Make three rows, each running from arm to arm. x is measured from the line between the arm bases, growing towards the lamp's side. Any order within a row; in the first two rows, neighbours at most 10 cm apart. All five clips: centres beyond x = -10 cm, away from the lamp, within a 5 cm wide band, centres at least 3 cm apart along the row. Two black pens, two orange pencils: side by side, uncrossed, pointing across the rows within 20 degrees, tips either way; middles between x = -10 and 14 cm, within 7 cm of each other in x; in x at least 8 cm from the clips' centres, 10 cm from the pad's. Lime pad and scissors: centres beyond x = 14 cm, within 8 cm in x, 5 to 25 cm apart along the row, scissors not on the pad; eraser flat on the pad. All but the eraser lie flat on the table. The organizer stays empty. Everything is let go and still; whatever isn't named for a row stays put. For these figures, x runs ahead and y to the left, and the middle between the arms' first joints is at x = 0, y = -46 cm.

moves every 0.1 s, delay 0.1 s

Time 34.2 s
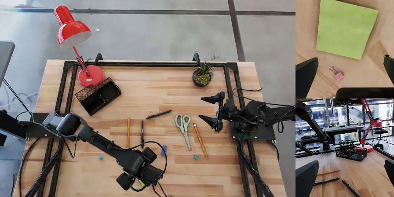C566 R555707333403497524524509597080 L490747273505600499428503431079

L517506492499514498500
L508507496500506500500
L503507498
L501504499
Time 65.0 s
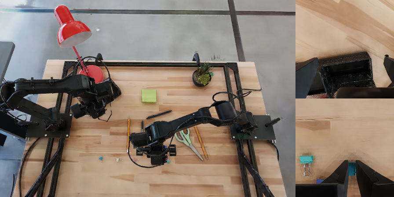C566 R509755285500593463400500501008 L438733341500600501413501451078

R500503499
hold
hold
hold
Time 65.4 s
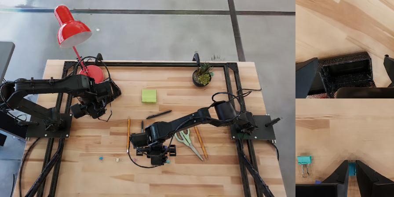C566 R509756285500593463400500501008 L438733341500600501413501451078

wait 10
R500499500500500500536
R500500500500500500536
R500500499500500500525
R500499499500500500506
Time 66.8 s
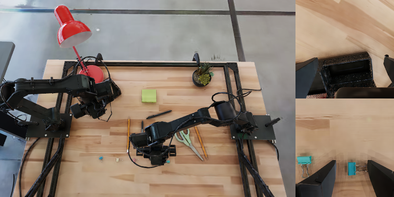C566 R509756285500593463400501501040 L438733341501600501413501451079

hold
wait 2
R499497501
R499494500
R502490501502501500500
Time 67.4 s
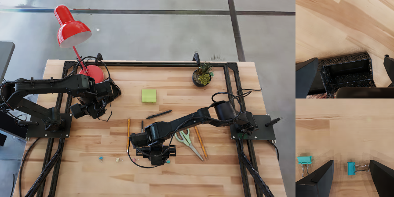C566 R509756285500593463400501501042 L438733341501600501413501451079

R503485502503501500500
R505486507507504500500
R508490511510506500500
R512498514513509499500
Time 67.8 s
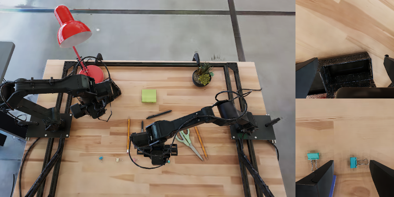C566 R510751286499595469400501505042 L438733341501600501413501451079

R515502517516510498500
R515504516516510498500
R515505516515510497500
R512506512511507497500
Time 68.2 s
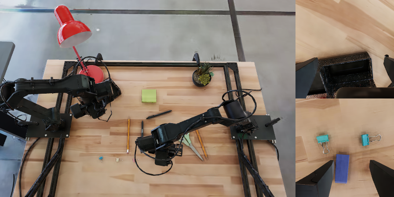C566 R515751292499600490402501518042 L438733341501600501413501451079

R509505510508506498500
R504503504505503500500
R502502503
hold
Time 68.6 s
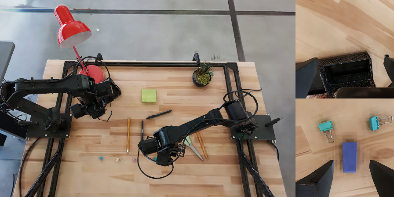C566 R519753296501600500403501525042 L438733341501600501413501451079

hold
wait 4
R500506499500500500495
R500512501500500500495
R501512501500500499492
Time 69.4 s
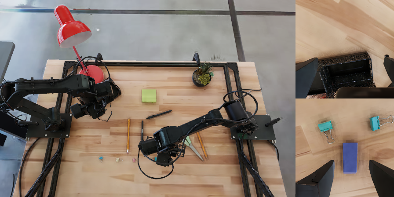C566 R519754296501600501403501525040 L438733341500600501413501451079

R500509501500500500492
R501504499500500500492
R501502499500500500492
R501502499500500499492
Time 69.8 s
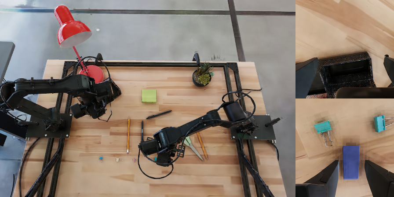C566 R519757296501600500403501525029 L438733341501600501413501451079

R499501500500500500492
R500500500500500500492
R501500500500500499492
R501498499500500499492
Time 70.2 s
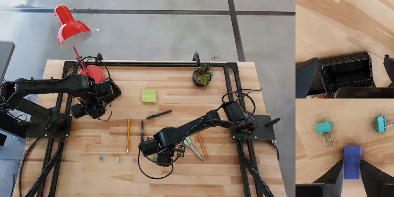C566 R519757296501600500403501524019 L438733341500600501413501451079

R500494500500500500492
R500484504500502500495
R498474508500504500506
R493473521499511501500
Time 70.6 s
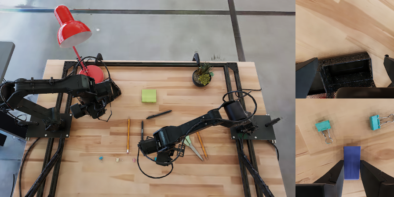C566 R518752297501600500403501526018 L438733341500600501413501451079

R492478532499517500500
R488488544499523501500
R487495550499526501500
R488499553499528500500
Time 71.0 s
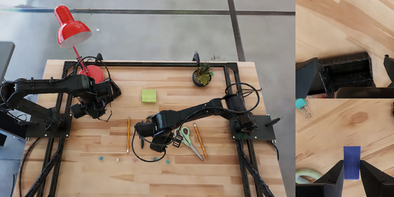C566 R515745311500600499413501549018 L438733341500600501413501451079

R486500553499528501500
R485500553499528502500
R487501553499528501500
R486501554499529501500
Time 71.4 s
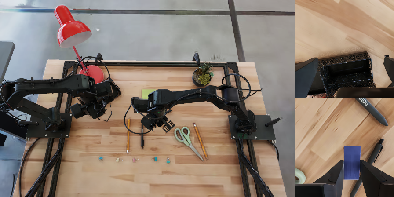C566 R510745332498600499439499579018 L438733341500600501413501451079

R486500553499529501500
R487501553499528501500
R486501552499527502500
R489504547500524501500
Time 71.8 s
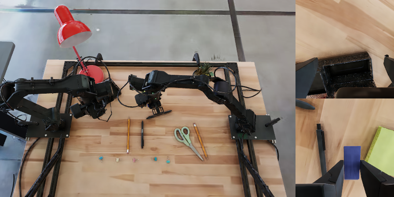C566 R505745354496600500474499597018 L438733341501600501413501451079

R489505540500521501500
R493511525500514500500
R496514514500508500500
R498514505500503500500
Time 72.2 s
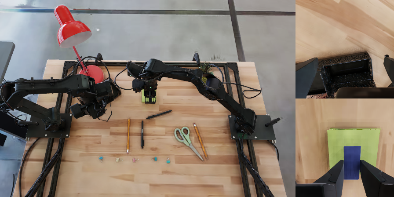C566 R502748368496600501500499600018 L438733341501600501413501451079

R500513502
R500509500
R500506500
R500502499
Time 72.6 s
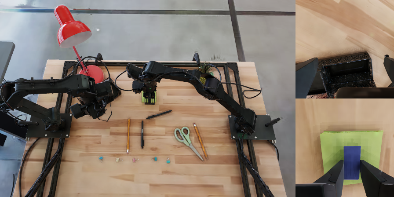C566 R501753369496600501501499600018 L438733341501600501413501451079

hold
hold
hold
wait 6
R500500500500501500522
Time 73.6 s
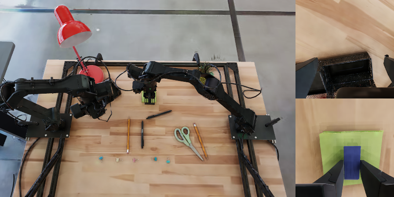C566 R502753369496600501501499600018 L438733341501600501413501451079

R501501499500500500522
R500497499500500500515
R500495500
R499488501
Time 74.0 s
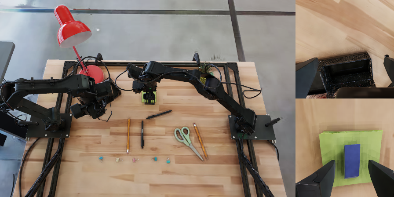C566 R502753369496600501501499600039 L438733341501600501413501451079

R500484500
R503486495500498500500
R506491489500497499500
R510496478499493498500
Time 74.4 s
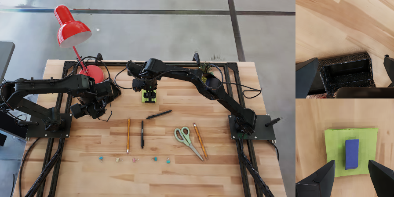C566 R502748368496600501500499600039 L438733341501600501413501451079

R513498470499490499500
R518499463499488498500
R518499459500486498500
R518502462500487498500
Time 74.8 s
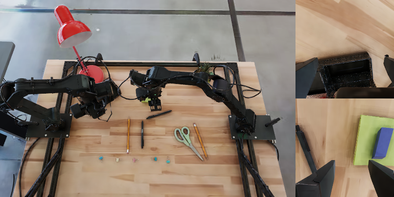C566 R508747355499600500486500599039 L438733341501600501413501451079

R517505465500489498500
R512509476500492498500
R508511483500494499500
R504512493
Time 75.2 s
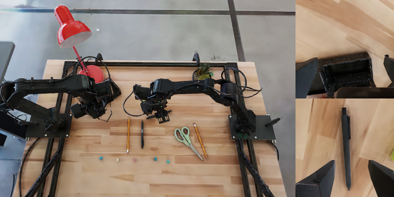C566 R513749343502600499472501596039 L438733341501600501413501451079

R502511498
R500507500
R500504500
hold
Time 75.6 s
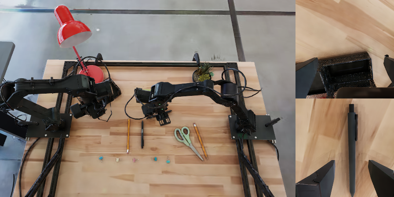C566 R514752341501600499471501596039 L438733341501600501413501451079

hold
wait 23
R498506501500500500495
R497512502500499501495
R497512501500499501490
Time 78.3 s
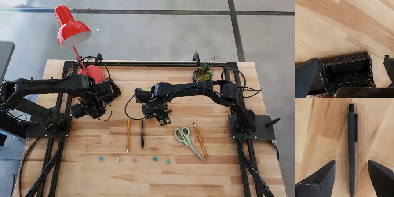C566 R514754342501600500470501595037 L438733341501600501413501451079

R498509501500499501490
R499504499500500500490
R500502500500500500490
R500501500500500500490
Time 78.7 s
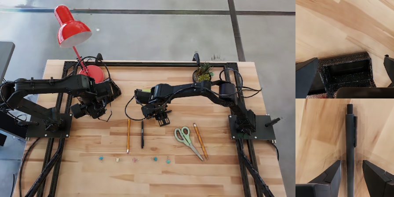C566 R513757342500600500470500595023 L438733341501600501413501451079

R501501499500500500490
R499500500500500500491
R499500500500500500493
R500497501500500500495
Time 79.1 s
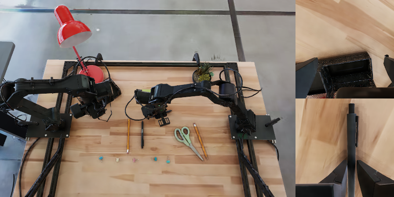C566 R513757342501600500469500595010 L438733341500600501413501451079

R501495500500500500495
R499484498500496500495
R498475494500492500495
R495474486501481500505
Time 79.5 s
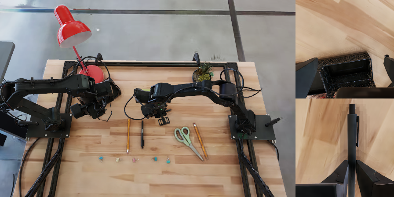C566 R513753342500600500467500594009 L438733341500600501413501451079

R494479479501472500500
R491489471501461500500
R489495467501456500500
R490501466501453500500
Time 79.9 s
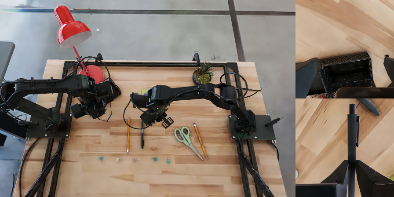C566 R510746333501600500431501572009 L438733341500600501413501451079

R489500466501453500500
R491504470501459500500
R492509474501464500500
R495517483501477501500
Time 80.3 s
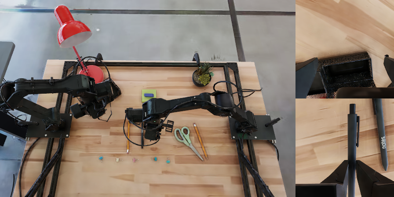C566 R506747320501600500402501518009 L438733341500600501413501451079

R496521490500487501500
R499521497500495500500
R499519499
R500513500
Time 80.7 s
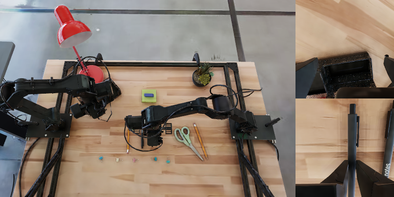C566 R505754316501600500400501501009 L438733341501600501413501451079

R500508500
R500503500
hold
hold
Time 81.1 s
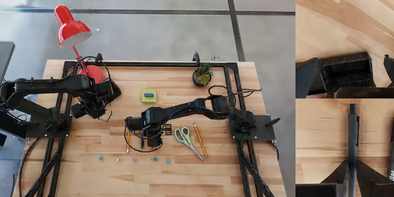C566 R505757316501600500400501501009 L438733341501600501413501451079

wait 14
R501500500500500500524
R501500500500500500524
R500501501500500500516
hold
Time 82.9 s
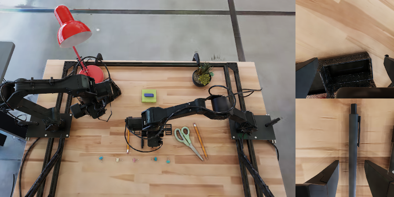C566 R506757316501600500400501501031 L438733341501600501413501451079

hold
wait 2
R500496500
R499491499
R505487498
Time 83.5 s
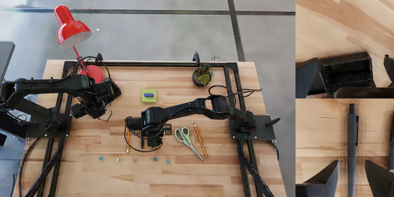C566 R505756316500600500400500501031 L438733341501600501413501451079

R509482499500499500500
R522484497500497500500
R533489495500495500500
R546495493500493499500
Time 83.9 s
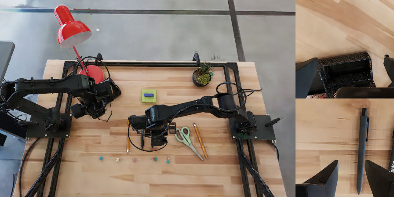C566 R511749315500600500400500499031 L438733341500600501413501451079

R552499491500493499500
R556501490500492499500
R555500491500493500500
R556503491500492500500
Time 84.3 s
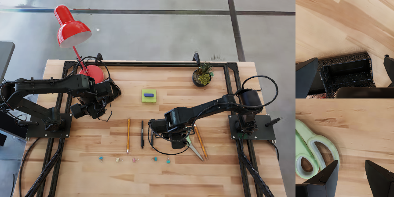C566 R532748312501600500401501489031 L438733341500600501413501451079

R556505491500492500500
R553509492500493500500
R552511492500493500500
R540511494500494500500
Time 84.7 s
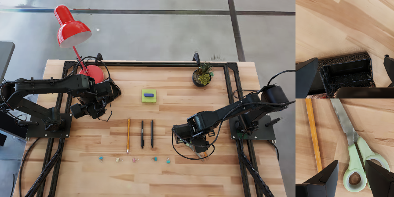C566 R554749308501600500402501478031 L438733341500600501413501451079

R529510496500496500500
R515506498
R506503498
R502501500
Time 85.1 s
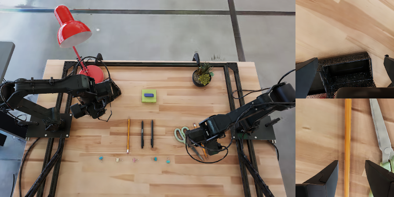C566 R564752306500600500404500473031 L438733341500600501413501451079

R502501500
hold
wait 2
R502506500500500500495
R504513502500501499495
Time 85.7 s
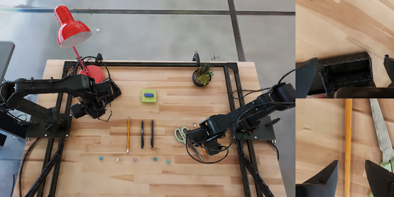C566 R564753306500600500404500473031 L438733341500600501413501451079

R504513501500501499492
R501509500500501500492
R500504500500501500492
R501502500500500500492
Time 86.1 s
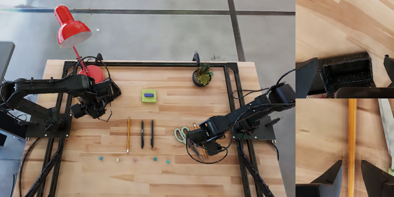C566 R565757306500600500403500475021 L438733341501600501413501451079

R500500500500500500492
R500501500500500500493
R499500499500500500494
R501501500500500499495
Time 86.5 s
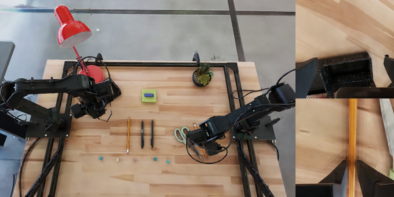C566 R565757306500600500403500475010 L438733341501600501413501451079

R500497500500500500495
R500495500500500500495
R496485500500500500495
R493478502500501500495
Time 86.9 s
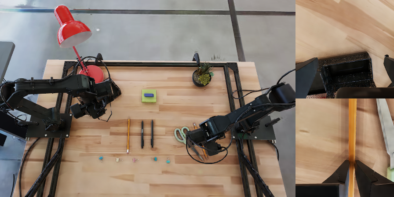C566 R564755306500600500403500475007 L438733341501600501413501451079

R481477504500503500506
R471481504500505500500
R459489507500506501500
R455496508499507500500
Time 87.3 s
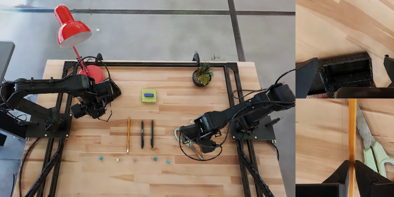C566 R556747308501600500402501480007 L438733341501600501413501451079

R452499509499508500500
R452499509500508501500
R453500509500508500500
R453502509500508500500
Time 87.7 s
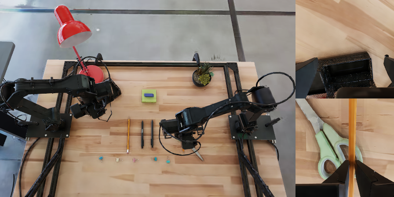C566 R537747312500600500400500490007 L438733341501600501413501451079

R458505508500507500500
R465508507500506500500
R477513504500504500500
R487517503
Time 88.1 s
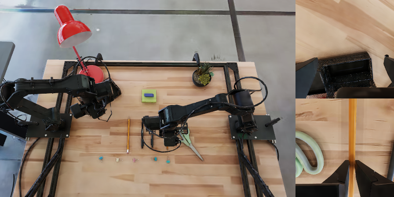C566 R521750315500600500400500500007 L438733341500600501413501451079

R495517501
R498515501
R500510501
R500506499
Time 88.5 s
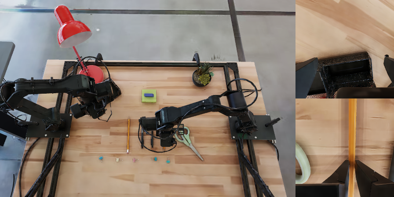C566 R519756316500600500400500501007 L438733341500600501413501451079

R500503500
hold
hold
hold
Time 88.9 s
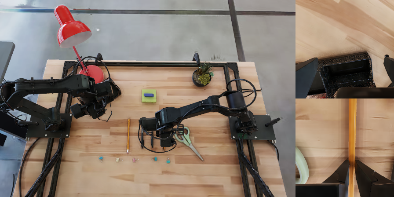C566 R519757316500600500400500501007 L438733341500600501413501451079

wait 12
R499498500
R500500500
hold
hold
hold
hold
R499500500500500500540
R501500500500500499540
R501500501500501499540
R500500500500500500523
